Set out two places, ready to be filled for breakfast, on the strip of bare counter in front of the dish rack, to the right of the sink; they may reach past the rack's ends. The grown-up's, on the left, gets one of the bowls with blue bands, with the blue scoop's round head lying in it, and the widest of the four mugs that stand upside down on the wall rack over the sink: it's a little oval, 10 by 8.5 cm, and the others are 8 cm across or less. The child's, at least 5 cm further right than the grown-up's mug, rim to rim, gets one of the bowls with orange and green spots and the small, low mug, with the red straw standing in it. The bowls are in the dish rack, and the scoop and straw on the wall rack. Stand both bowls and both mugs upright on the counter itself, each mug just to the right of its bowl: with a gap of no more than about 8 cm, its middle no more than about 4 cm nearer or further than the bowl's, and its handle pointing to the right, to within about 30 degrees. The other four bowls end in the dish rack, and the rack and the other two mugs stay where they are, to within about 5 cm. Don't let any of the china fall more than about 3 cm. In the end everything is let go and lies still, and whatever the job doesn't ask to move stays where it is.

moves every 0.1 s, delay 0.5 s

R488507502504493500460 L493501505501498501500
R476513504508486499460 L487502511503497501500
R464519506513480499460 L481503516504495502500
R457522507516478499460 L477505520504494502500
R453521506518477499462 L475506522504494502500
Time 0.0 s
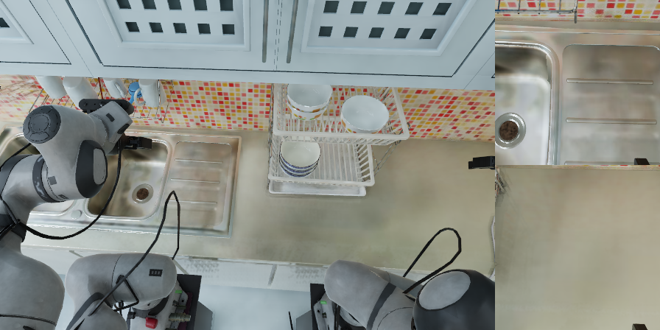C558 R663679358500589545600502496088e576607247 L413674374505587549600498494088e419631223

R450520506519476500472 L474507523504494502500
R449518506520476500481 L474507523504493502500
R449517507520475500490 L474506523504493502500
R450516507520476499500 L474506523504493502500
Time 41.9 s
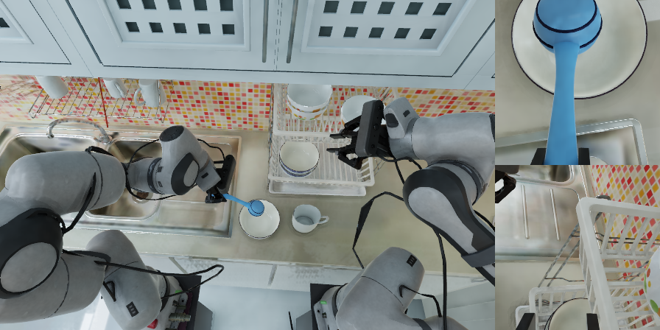C558 R553661367442567545525462589035e635653231 L476736360531595492476499403022e405604284

R492500499500500503500 L504520503
R492501501501500504500 L505517503
R491501503501501505500 L504518502
R491502504501501506500 L503514501
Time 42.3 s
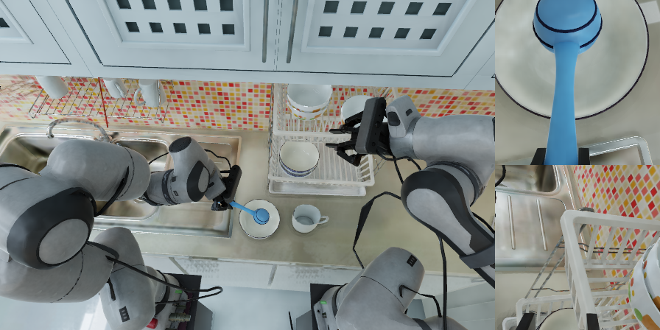C558 R552658369440563549529460587035e635654231 L481747358533594490472500404022e414603294

R491503505500502506500 L502510501
R492504506500502506500 L502505501
R493505506500502506500 L503501500
R494506507500502506500 L504499499500500498522
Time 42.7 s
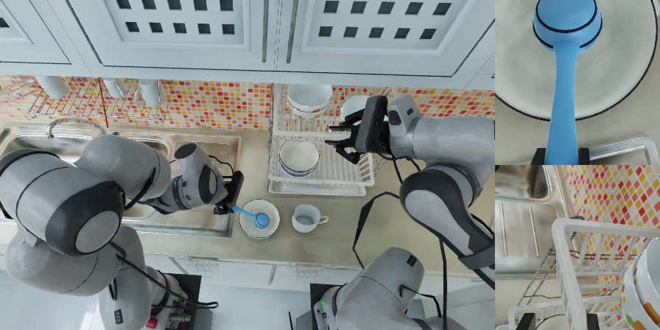C558 R551656370440561552531458585035e635654231 L481754358532594490471500404022e424604299

R494506508500502505500 L504498498500500498522
R494507508499502505500 L500484499500500498540
R494508508499501504500 L495470500500499498540
R495509508499501504500 L492456501499497497539
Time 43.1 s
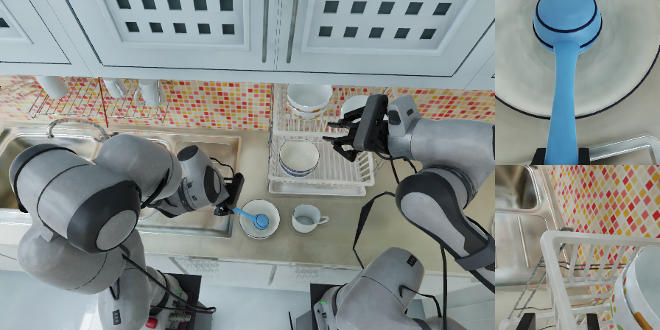C558 R550655371439557555536458583035e635654231 L481757358531595490470500405022e429604300

R496509507499501503500 L492458497499496496531
R495510507498501503500 L487456494498494494523
R496511507498501503500 L481457493497492494514
R496512508498501503500 L476456495497491494506
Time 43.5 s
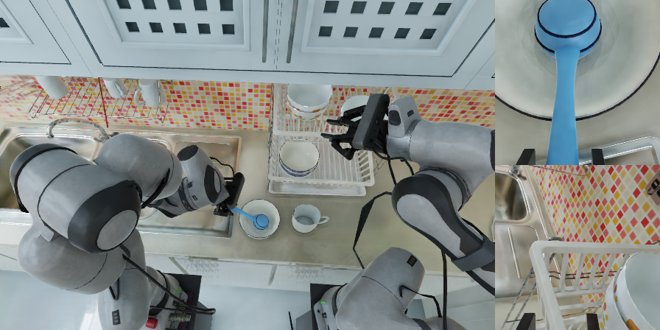C558 R549653373438553558540458581035e635654231 L481756359530595490469500405043e428604300

R496512507498501502500 L479463495498492495500
R496512507498501502500 L477463497498491495500e464507453
R496511507498501503500 L474464498498490496500e469509452
R496512507498501503500 L470463500498489497500
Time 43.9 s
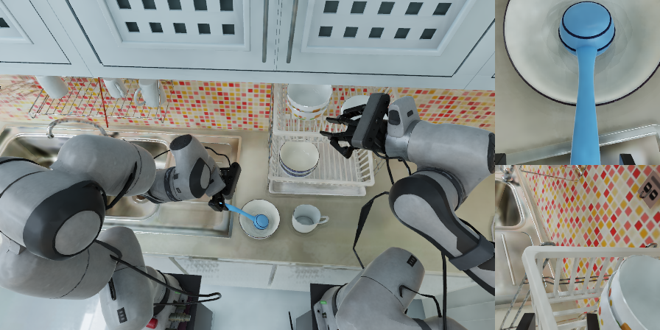C558 R548653374437550560543458580035e635653231 L478746363532594492473502404076e415603295

R497512506498501502500 L474470499498491498500
R496512506498501502500 L473468500498490497500
R496511507498501503500 L472467501498489497500
R497512507498501503500 L468464504498488497500
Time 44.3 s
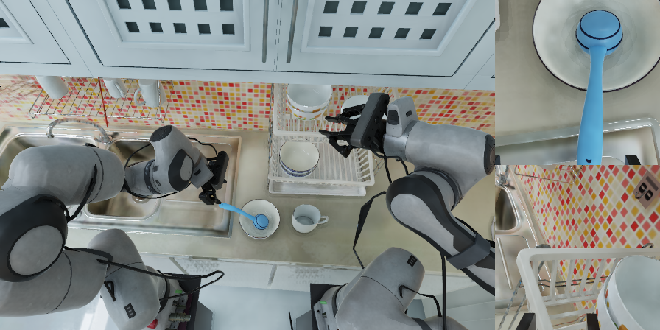C558 R548653376437549561545459579035e635652231 L472736366539592494481502402079e403604285

R497512506498501502500 L473469503498490498500
R496512506498501502500 L471468504498490498500
R496512507498501502500 L470467505497489498500
R496512507498501503500e502495508 L466465507497488498500
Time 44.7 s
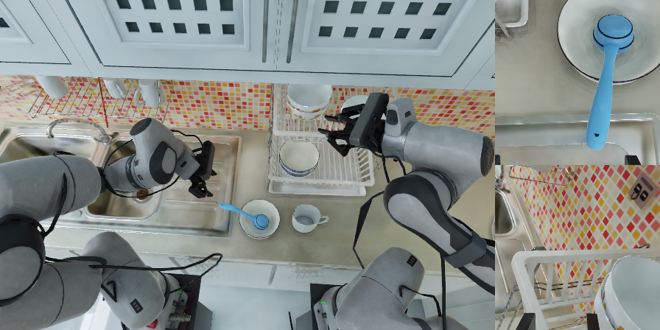C558 R548653377437547562547460579035e634651232 L465727369543590498491502400079e397606276

R497512507498501502500e503496508 L470471505497490499500
R497512507498501503500 L468471506498489499500
R496511507 L467471507498488499500
R494511507499501503500 L463468509498486498500
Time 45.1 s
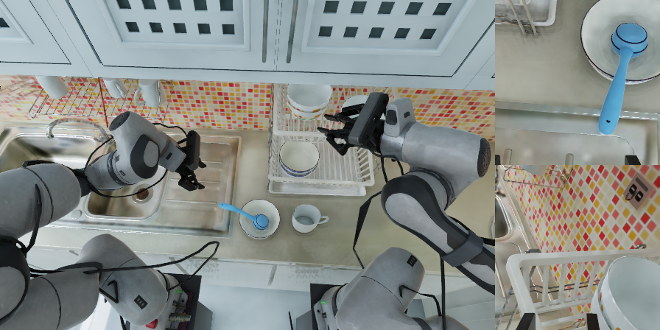C558 R547654378437546563549461578035e634650232 L458718372548588502502501400079e393609268

R494511507 L468473506498488499500
R493512507 L467474507498487498500
R493512508499501502500 L466474509498486498500
R493512509499501503500 L462472512499484498500
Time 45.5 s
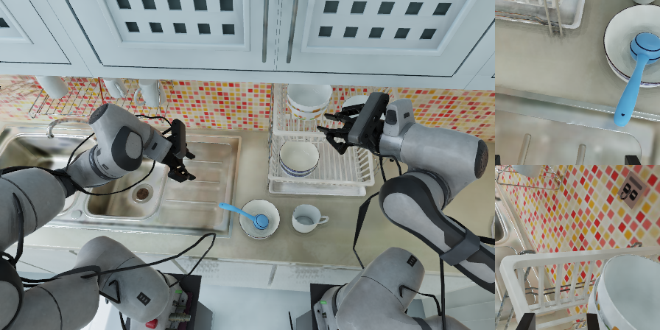C558 R548654379437545564552462577035e634650233 L450710377551586507513501401079e392611262

R493511508 L469477508498487498500
R493512509499500502500 L468477509499486498500
R493511509499501503500 L467478511499484497500
R492511509499501503500 L466478513500483497500
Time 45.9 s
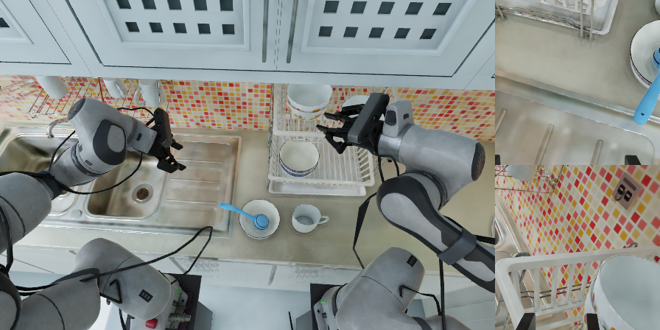C558 R548655380437543565554463576035e634649233 L442702382553584515525501403079e392613257

R492512509498501503500 L463477517502480496500
R492512510498501503500 L462477521503478496500
R492512509498501503500 L467481519503480496500
R492512509499501503500 L467482521504479496500
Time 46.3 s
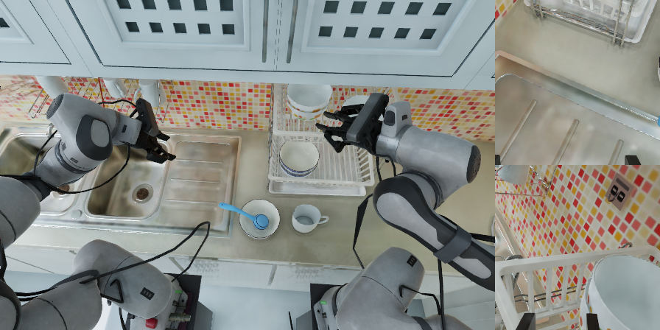C558 R548655382438541567557465574035e634647234 L433695387553581523538501408079e393613255

R492512509499501503500 L465483524504477496500
R492512508 L471487519503480497500
R492512508498500502500 L469490521504479497500
R492511509498500503500 L467492524505477497500
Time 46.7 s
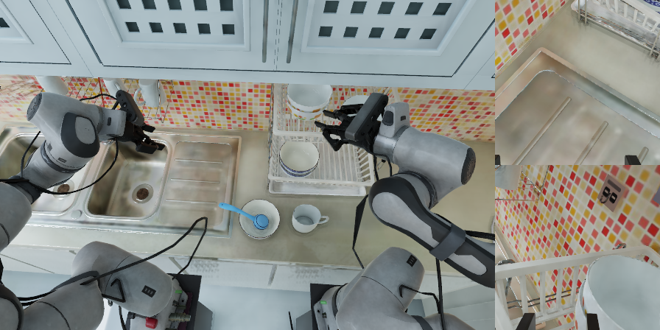C558 R547656384438538569560467572035e633645235 L423689393551579534554502416079e394614253

R492511510499501503500 L464495528506474497500
R492511510499501504500 L463497529506472497500
R492512510499501503500e503490520 L462499529506472497500
R492513510498501503500 L462499529506472497500
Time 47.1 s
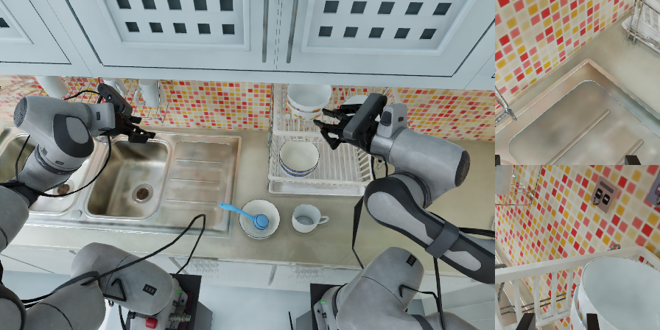C558 R547656386439536571563468571035e633643237 L415684400547574548569503428079e395614252

R492513510498501503500 L464498530506472497500
R492512510498501504500 L466497531507472497500
R492512510499501503500 L467496532507472497500
R492512509499501503500 L467496533507472497500
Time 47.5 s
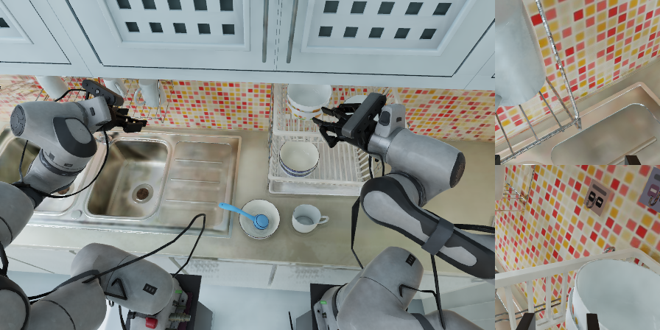C558 R546657388440534572566470569035e633641239 L405681410536568564584505447079e396612254

R493512507 L476497525505480497500
R493512507499501502500 L475495525505481497500
R494512507 L475493524505482497500
R493512506 L475492524505482497500
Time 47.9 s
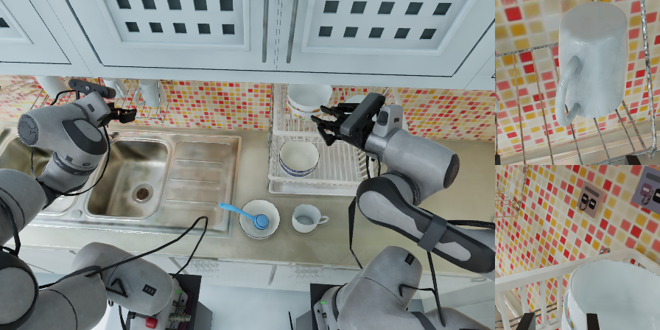C558 R546657390440531574569473567035e633639242 L393680419518562576596506472079e398609261

R493512505498500501500 L482493519504487498500
R494511505 L484494517504488498500
R494511505 L485494515504489498500
R494511505 L485494514504490498500
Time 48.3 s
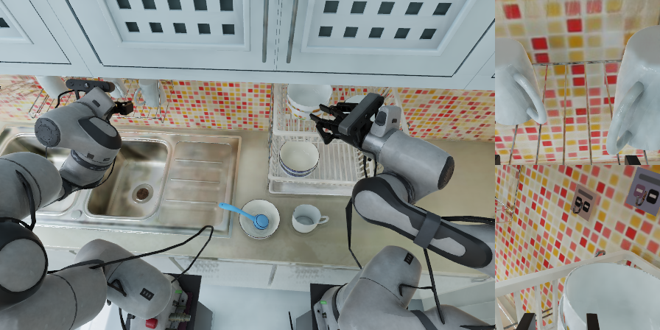C558 R545658392441529575571475566035e633637245 L387680425503557582600505493079e399607271

R494510505499499501500 L487494513503491498500
R494510505 L488493512503492498500
R495510504 L489493511503492498500
R494510504498500501500 L490494511503492498500
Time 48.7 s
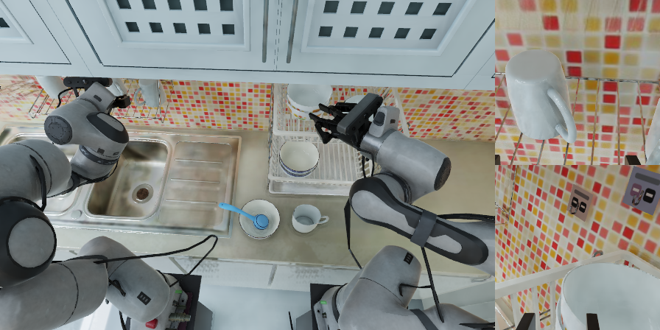C558 R545658393441528576572476565035e632635246 L382680430493554584600504506079e400605278

R495510504 L490494510503492498500
R495510504 L493495508503494498500
R495510503 L495495506502495498500
R496506502 L496495504502497498500
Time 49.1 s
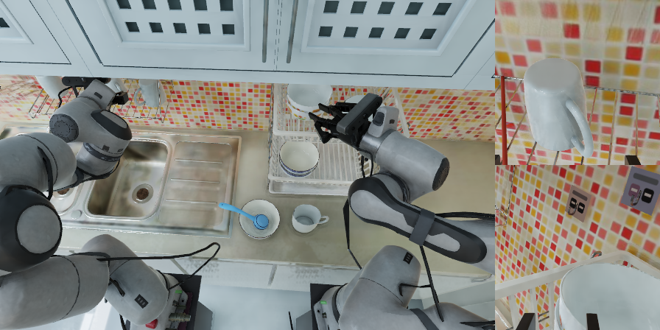C558 R545658393442528576573476564035e632634247 L379679433488552584599503513079e401605283

R498504502 L497495503502497498500
R499502501 L497495503502498498500
L498495502502498498500
L499496502
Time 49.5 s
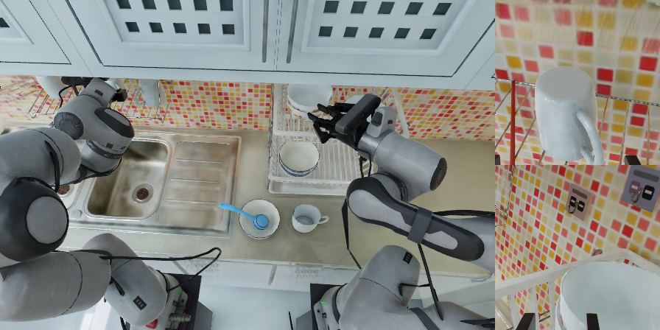C558 R544660394442528576573477564035e632633248 L377679435484551584598502517079e402605286

L499497502
hold
hold
hold
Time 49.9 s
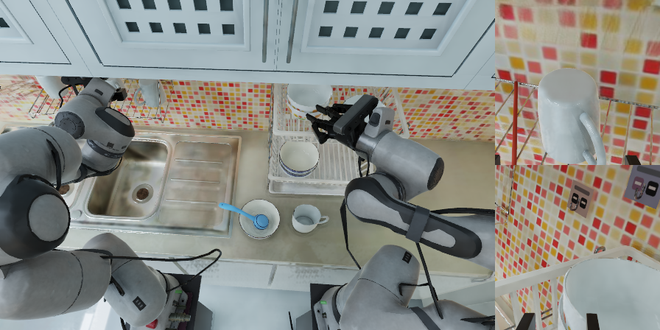C558 R544661394441529576573478565035e631633250 L376678435483551584598501519079e402605287

hold
hold
hold
hold
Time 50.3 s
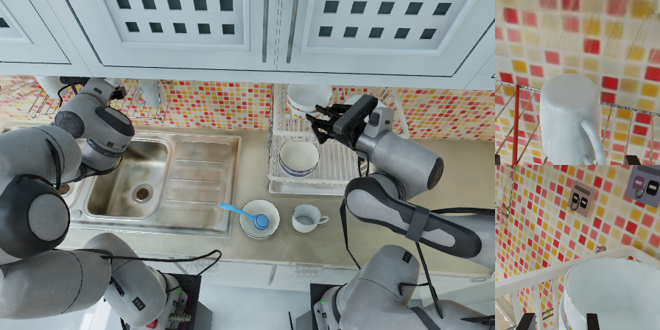C558 R543661394441529576573478565035e632633250 L376678436483550585598499520079e402605287

R493503509 L498505512502500501500
R486506518 L495509524504500501500
R479509526 L492512533503500501500
R475511532 L491513537
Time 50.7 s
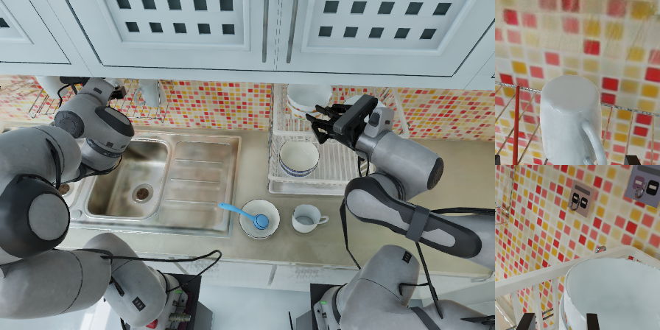C558 R543661394441529576573478565035e632632250 L376677436483550585598500520079e402605287

R475512535 L491510539
R476512536 L491508540
R481511531500500497500 L492506535
R486510525500501497500 L493507531
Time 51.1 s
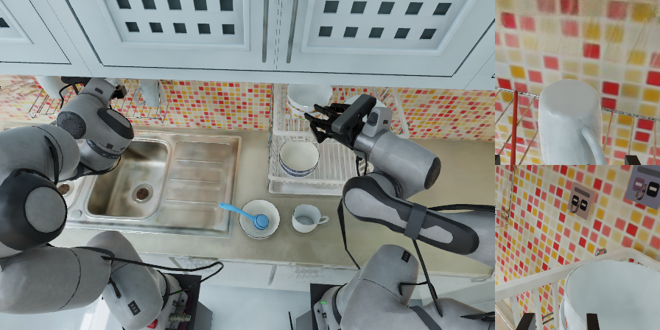C558 R542661396441527576573479565035e631631254 L375679439483548586598500519079e399606291

R490508520 L494508525
R492507517 L494512521
R495505512 L496513513
R497504507 L497515508
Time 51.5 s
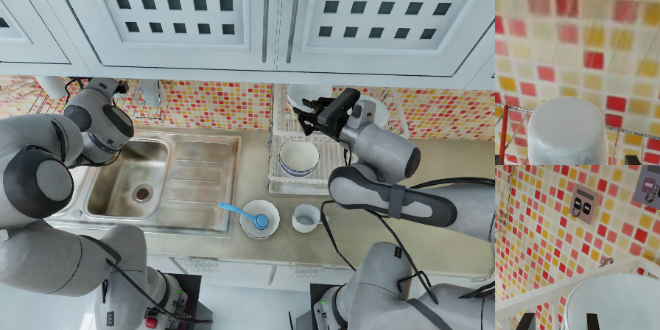C558 R534664404440527575573480565035e628624269 L373683450483547587598501519079e397608302

R500504504 L498516504498501498500
R501504502 L498516502498501498500
R501503501500500499465 L499516501498501498460
R501503501500500500465 L499515501498501498460
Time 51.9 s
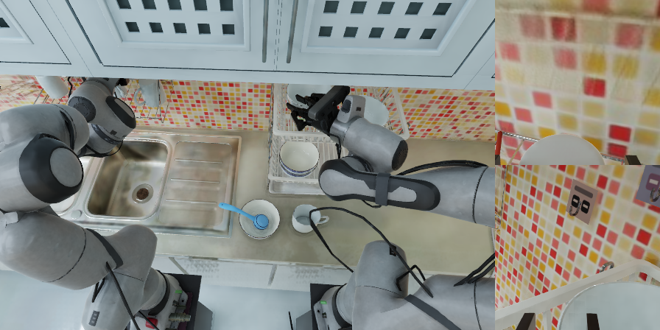C558 R531666410441528576573478565035e624620278 L372681458481545587598501521079e398610309

R500503500499499499468 L500513501498501498460
R499504499499499499478 L500508502499501499460
R501496494506495501486 L501501501499501499460
R504488491513491502492 L502497499499501499460
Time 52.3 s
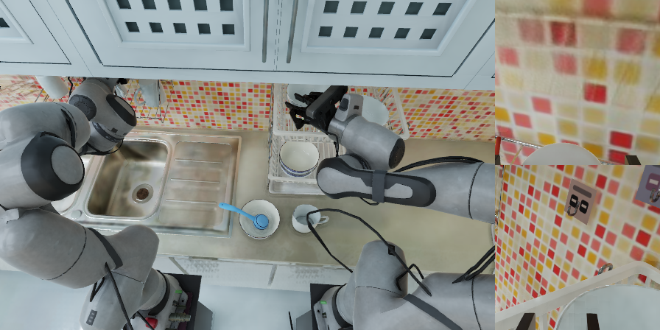C558 R530666411441528576573478565034e623619279 L371682459481545587598501521077e398610311

R504488491512491503492 L502497498499500499460
R505481488514489505492 L502494497e511494494
R505477486515489507493 L502492497
R504474484516488507493 L502490497
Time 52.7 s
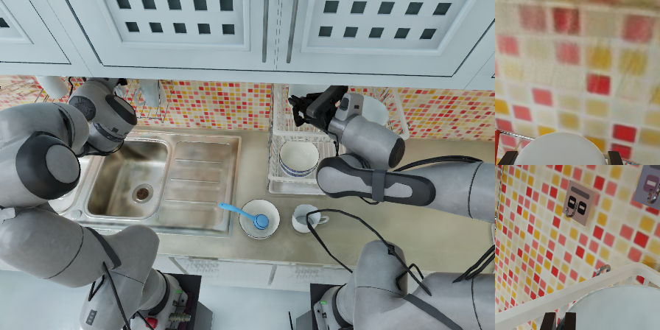C558 R530666412441527576573477564009e624620280 L371684460482546587598500521059e395611311

R503474486514490506493 L502490497
R502472486513491506493 L502488496
R501472487513492506493 L502487495
R501472488513492505493 L502485495
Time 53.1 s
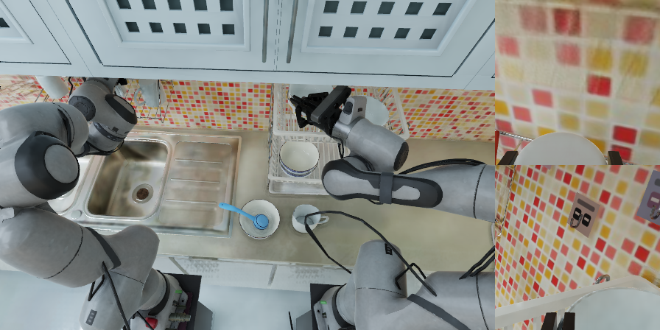C558 R532665411437520575569470566007e631627282 L370684460482546587598500521059e395611311

R501473488513492505493 L501485495
R502473489513492505493 L501485495
R504472491512493505493 L502486495
R504475493510495505493 L502487495
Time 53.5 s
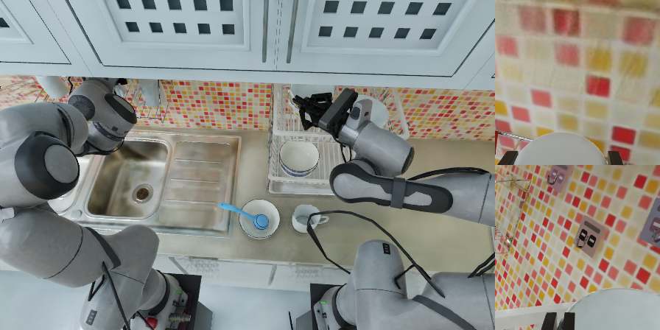C558 R533663409431511571565466568007e640638284 L371684460482546587598499520059e395611311

R504477495508496504493 L502488495
R503480496507497503493 L502490495
R502481497506498502493 L501491495
R502482498505499502493 L502491496
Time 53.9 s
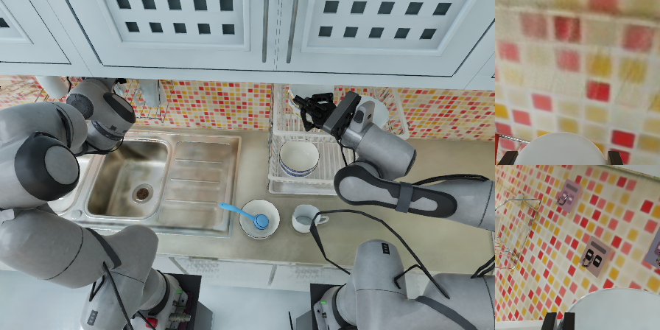C558 R533660407426505568561461569007e646648284 L371682460482546587598499520059e396611311

R502483498505499501493 L502491496
R502485498504499501493 L501492495
R502488498503499501493 L501494495
R501492498 L501498495
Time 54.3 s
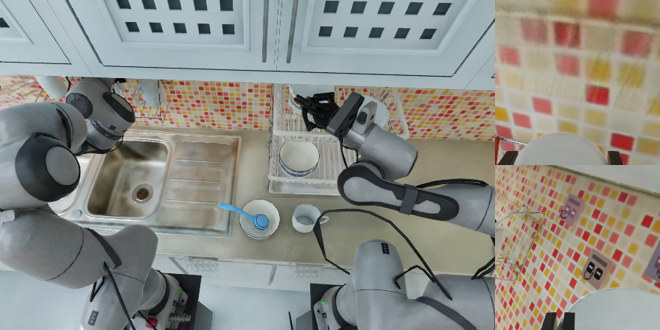C558 R533659406425501566560460569007e649656284 L371681460482546587598499520059e396610310

R500496499 L501501496
L501503498
L500502500
hold
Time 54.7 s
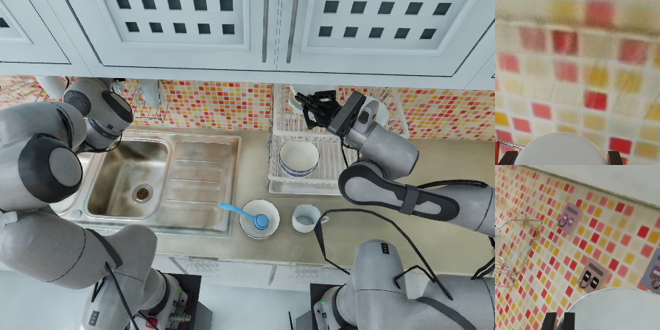C558 R533656406424498565560459568007e650658285 L371679460483547587598500520059e398610309

L499500502
L499500502
L499500502
L499500502
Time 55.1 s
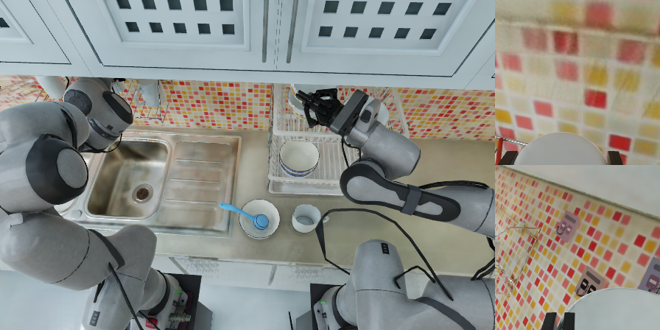C558 R534654406424496564560458568007e651660285 L371679458482547586598500521059e401609308

L499500502
L499500502
L499500502
L499499502
L500499502
L500498502
L500498502
L500498502
L500498502
L501498501
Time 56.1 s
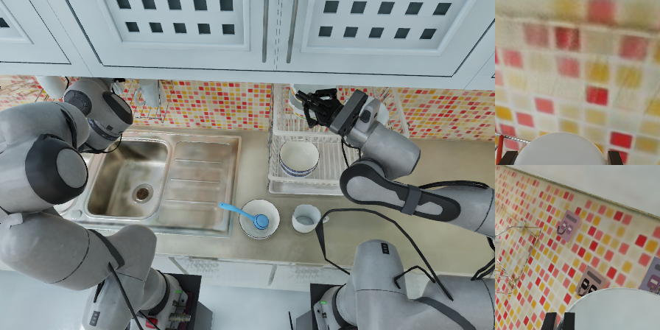C558 R533654406424496564560458568007e651660285 L371680458482548586598500521059e400609308

hold
hold
hold
hold
